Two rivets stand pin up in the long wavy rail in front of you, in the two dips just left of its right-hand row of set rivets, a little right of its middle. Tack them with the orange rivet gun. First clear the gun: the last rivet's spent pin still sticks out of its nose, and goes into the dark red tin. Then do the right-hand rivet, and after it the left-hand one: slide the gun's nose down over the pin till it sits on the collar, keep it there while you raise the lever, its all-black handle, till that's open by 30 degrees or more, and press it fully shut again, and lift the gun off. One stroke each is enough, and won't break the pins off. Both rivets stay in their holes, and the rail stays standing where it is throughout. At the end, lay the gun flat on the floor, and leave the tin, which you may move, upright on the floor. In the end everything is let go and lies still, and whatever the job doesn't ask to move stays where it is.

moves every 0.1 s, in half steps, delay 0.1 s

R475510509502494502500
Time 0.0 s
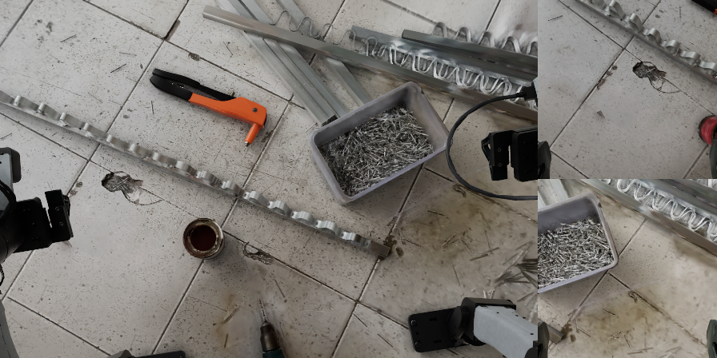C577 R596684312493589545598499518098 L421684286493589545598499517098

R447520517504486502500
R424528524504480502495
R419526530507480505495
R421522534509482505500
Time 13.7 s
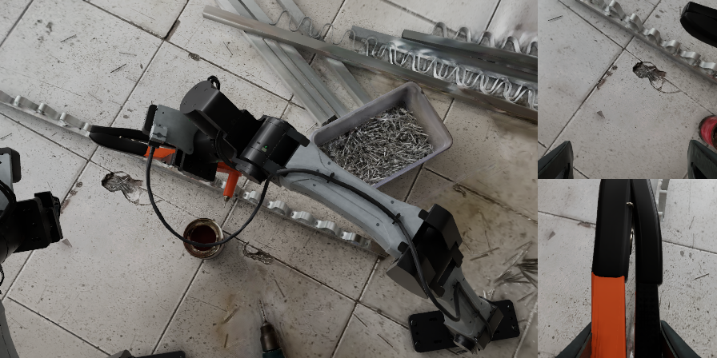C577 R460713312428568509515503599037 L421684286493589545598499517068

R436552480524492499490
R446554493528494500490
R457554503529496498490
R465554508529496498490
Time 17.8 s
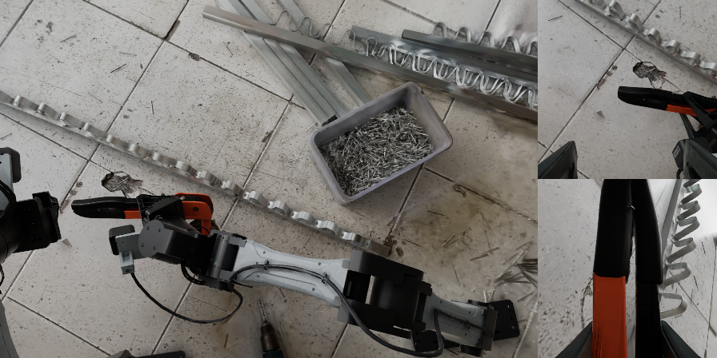C577 R447739296436554554494426567037 L421684286493589545598499517066

R507422521523510511490
R507422523515510512490
R507424523512510514490
R508426519510508513490
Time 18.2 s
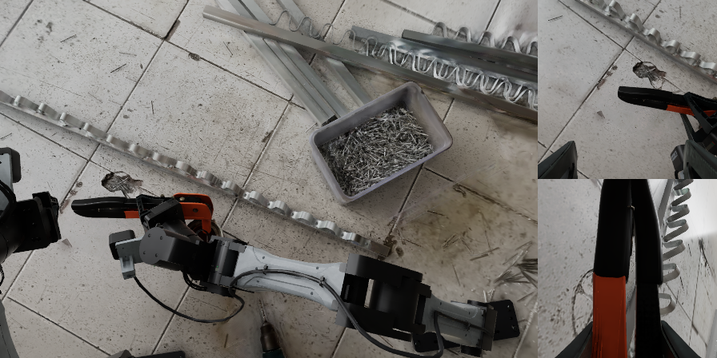C577 R447738296436551557493422562037 L421684286493589545598499517066

R508428519510508513490
R506434517509508511490
R502452512505506511490
R501480506501504504490
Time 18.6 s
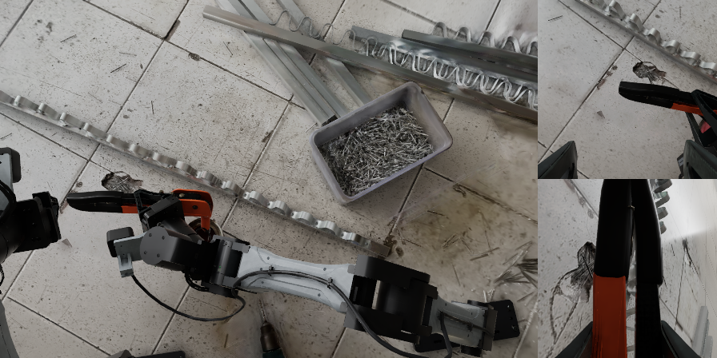C577 R448729298435545561500419559037 L421684286493589545598499517066

hold
R498516498
R498516498
R498516500
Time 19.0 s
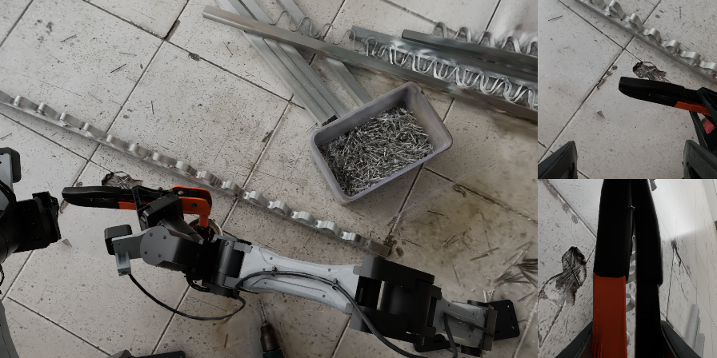C577 R448727298435543562501419558037 L421684286493589545598499517066

R510500497490500497490
R523484493484500498490
R544466484474500501490
R566446476465500506490
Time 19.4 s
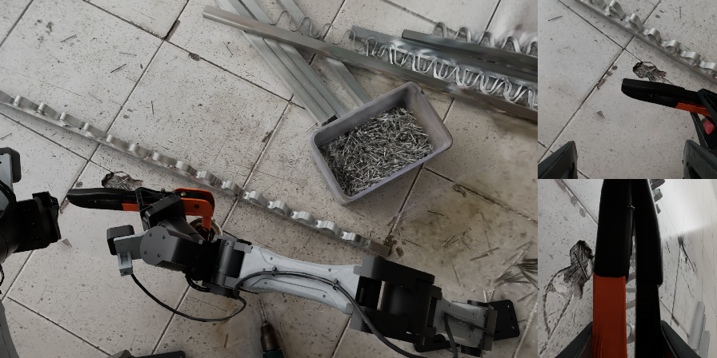C577 R450729297437549560498422562037 L421684286493589545598499517066

R561444480469502506490
R570468477467502506490
R575506469465502504490
R586542459460500497490
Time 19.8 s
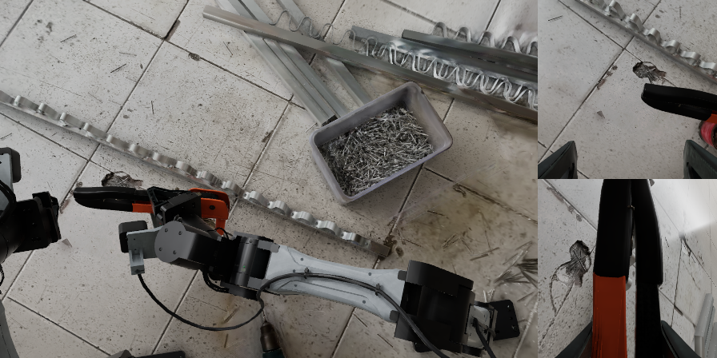C577 R460716294434551555505430571037 L421684286493589545598499517066

R589552455458500495490
R585542454458500497490
R582528456460500501490
R582522456459502503490
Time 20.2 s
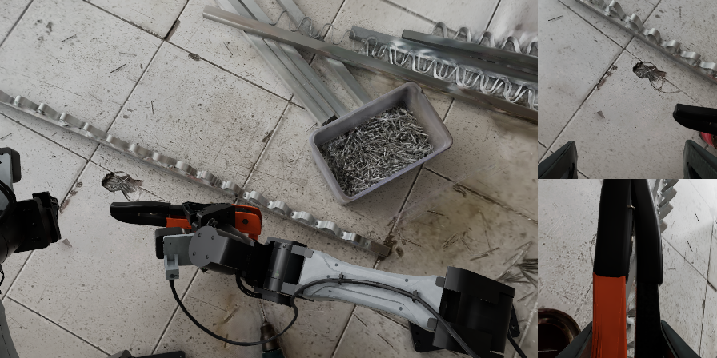C577 R474722288437562546504444582037 L421684286493589545598499517066

R585524454459502503490
R583530454460502501490
R585538451458500499490
R587542451456500498490
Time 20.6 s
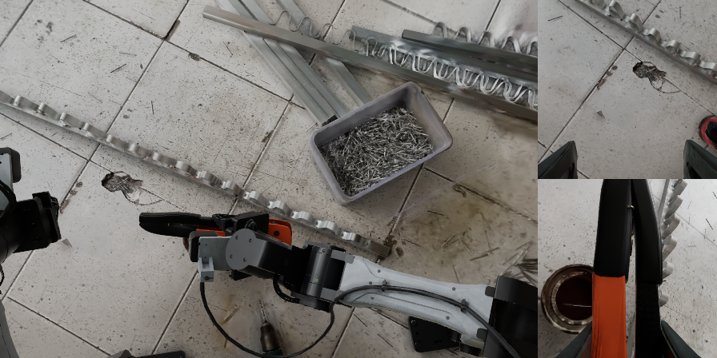C577 R486722282435566537508457590037 L421684286493589545598499517066

R587544449456500498490
R588544447456500496490
R586544445456498496490
R584544444456498496490
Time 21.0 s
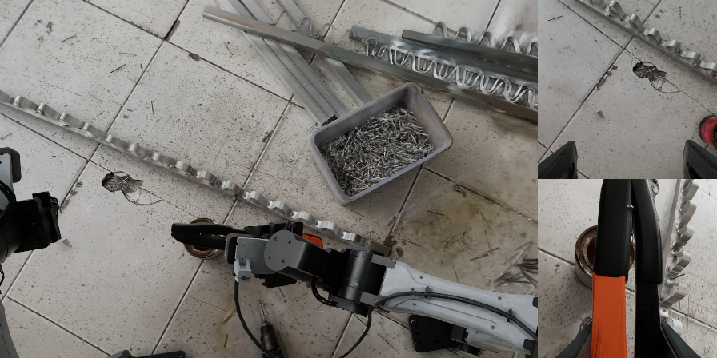C577 R499723277434570528511472595037 L421684286493589545598499517066

R584554444456498496490
R584564444456498494490
R580570446459496493490
R569584450463496493490
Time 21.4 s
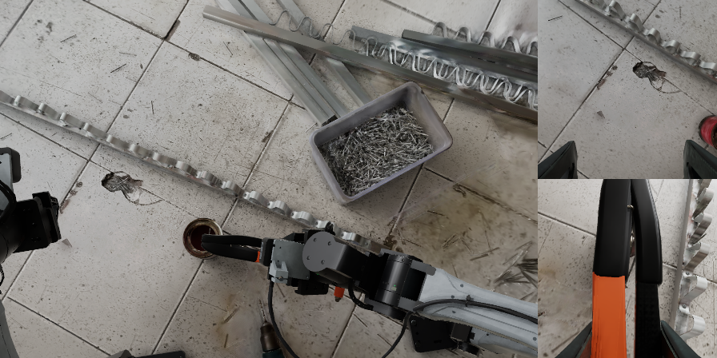C577 R512727272433572519513486598037 L421684286493589545598499517066

R558596455469494494490
R541588461474494495490
R528586467478494497490
R515572476484494502490
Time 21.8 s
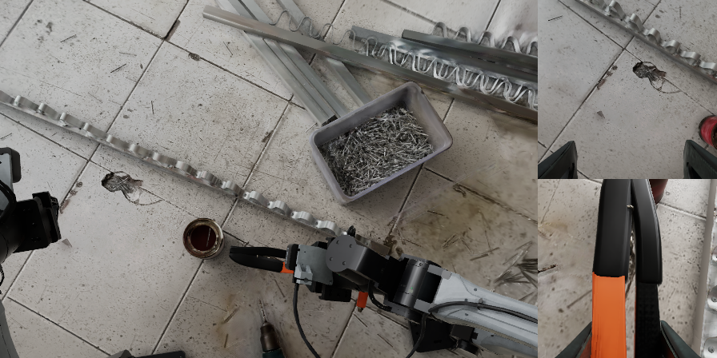C577 R521739268437576513514494599037 L421684286493589545598499517066

R511568479487494504490
R507556481488494500490
R507554479488494498490
R507552481486494498490
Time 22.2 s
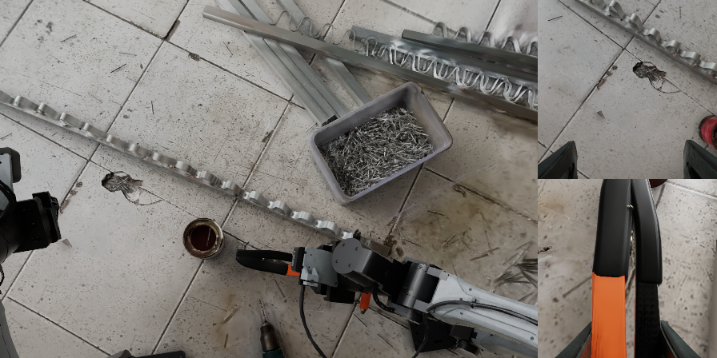C577 R522745268435574514514494599037 L421684286493589545598499517066

R511556479486494498490
R513558477487494494490
R513550477487494494490
R509544477487494494490
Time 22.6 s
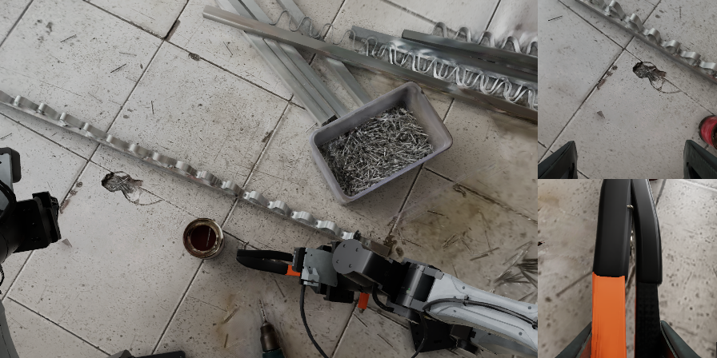C577 R522749268434574514514495599037 L421684286493589545598499517066

R509544477486494496490
R511550477487494494490
R515554476485494492490
R515552476485494492490
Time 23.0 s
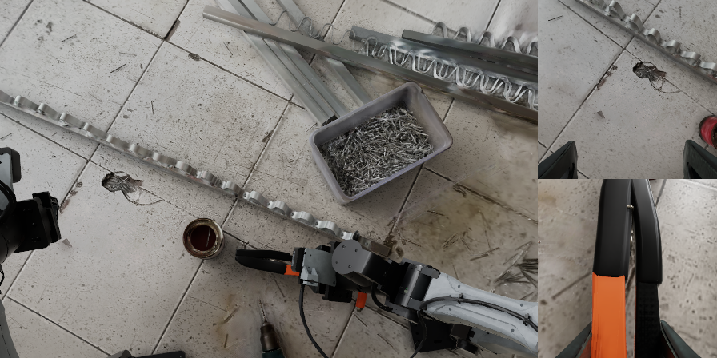C577 R522751269433573514514494599037 L421684286493589545598499517066

R513544475487494494490
R513538475487494494490
R513536475487494494490
R513536475485494492490
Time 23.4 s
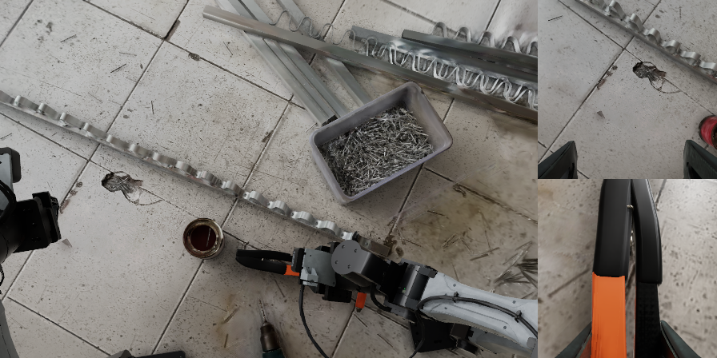C577 R521751269433573514514494599037 L421684286493589545598499517066

R515538474485494492490
R517538474485494490490
R517532476487494492490
R512520483489496494490
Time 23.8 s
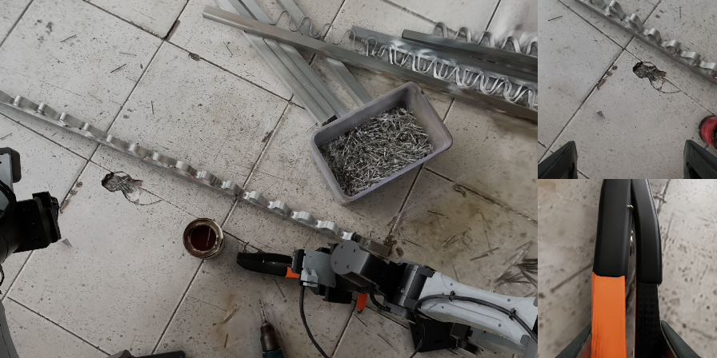C577 R523755267434575511513497599037 L421684286493589545598499517066

R505510491492496497490
R502506496
R502504498
hold
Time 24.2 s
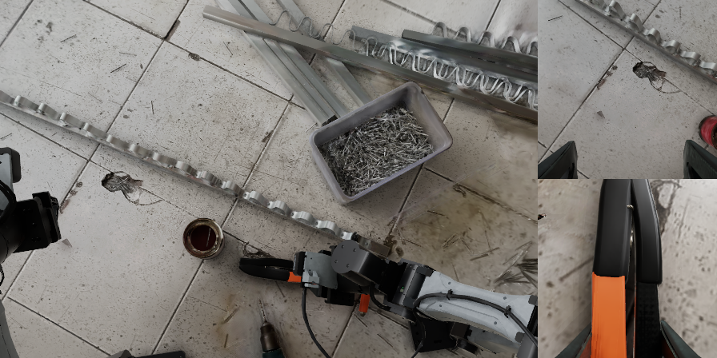C577 R523756266435575507511500599037 L421684286493589545598499517066

hold
hold
hold
hold
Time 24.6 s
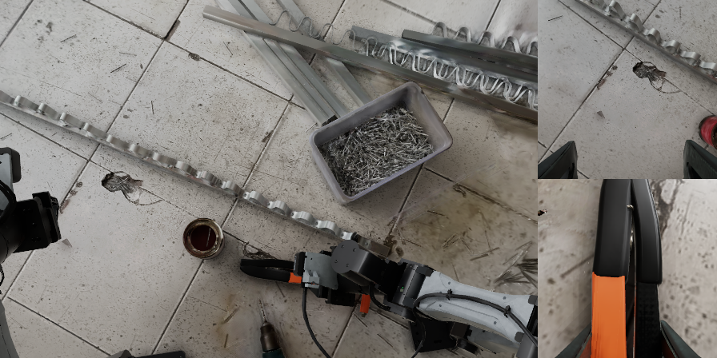C577 R524756265435576507511501599037 L421684286493589545598499517066

R498496502
R498496502
R498496502
R496496503
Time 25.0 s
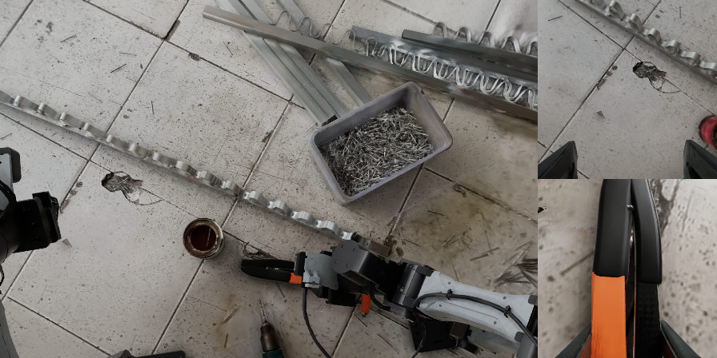C577 R524756265436576507511501599037 L421684286493589545598499517066

R496496503
R496498503
R498500502
R498502502
R498504502
R498506502
R498506502
R498508502
R500510500
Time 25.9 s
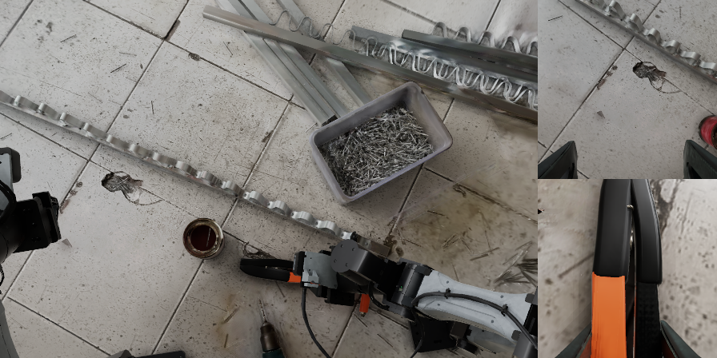C577 R523757266435576507511501599037 L421684286493589545598499517066

R502512500
R504512499
R506514499
R506516497
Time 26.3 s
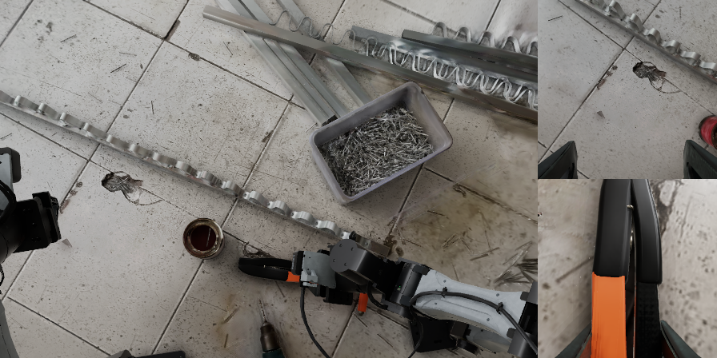C577 R522757266434575507511501599037 L421684286493589545598499517066

R508516497
R508518497
R511518495
R513518496
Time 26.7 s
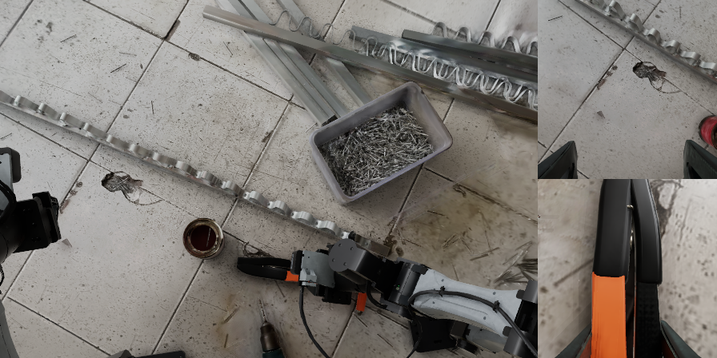C577 R522757266434575507511501599037 L421684286493589545598499517066

R513516494
R515516494
R515518494
R515516494
R513516496
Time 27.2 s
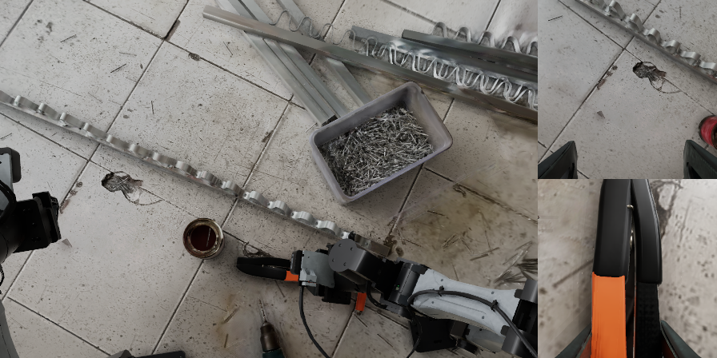C577 R522757266433574507511500599037 L421684286493589545598499517066

R500500500500500500490
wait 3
R500500500500500500516
R500500500500500500516
R500500500500500500515
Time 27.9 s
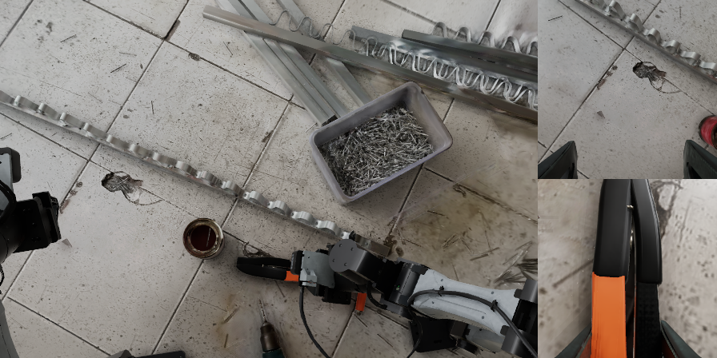C577 R521756267432573508511500599051 L421684286493589545598499517066

R506508497
R511512495497500494500
R511512495497500494500
R511512495497500494500
R511512495497500494500
